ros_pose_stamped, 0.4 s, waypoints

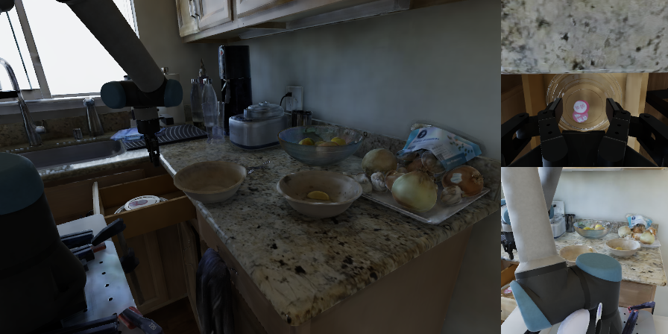R 342 483 29, 0 0 -100, -10 -99 0, 55. Camera 108 -482 350, 52 77 -36, 82 -57 -4
pose: {position: {x: 0.3421, y: 0.4833, z: 0.0288}, orientation: {x: 0.999, y: -0.051, z: -0.001, w: 0.001}}
gripper: {position: 0.0546}

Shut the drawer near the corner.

pose: {position: {x: 0.2175, y: 0.4906, z: 0.0425}, orientation: {x: 0.999, y: -0.024, z: 0.047, w: -0.001}}
gripper: {position: 0.0004}
